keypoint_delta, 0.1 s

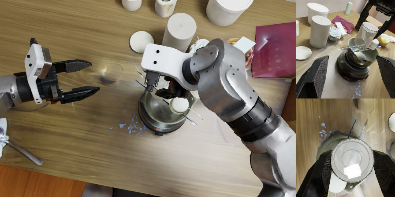R 59 515 159, -42 90 9, 23 1 97, 47. L -86 497 165, 93 21 29, 34 -32 -88, 62. Camera 705, 6 97 23, 100 -6 0

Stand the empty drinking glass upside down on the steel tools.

R502508498510499544488498455 L500500500502498496499501504
